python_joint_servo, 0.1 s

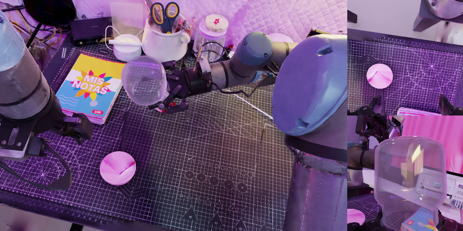R joints 101 -46 84 -57 -17 5, 479 135 126, -45 89 -11, 86 46 24, 77. L joints 28 -136 137 -95 -81 -68, 252 255 215, 17 2 -98, -12 99 0, 87. Camera 5 16 729, 57 4 -82, 20 -98 9
right.servo_j([1.761, -0.806, 1.475, -0.996, -0.294, 0.084])
right.gripper.move(0.077)
left.servo_j([0.491, -2.366, 2.392, -1.652, -1.410, -1.183])
left.gripper.move(0.087)

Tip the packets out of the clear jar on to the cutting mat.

right.servo_j([1.730, -0.878, 1.555, -0.970, -0.333, -0.564])
right.gripper.move(0.044)
left.gripper.move(0.088)
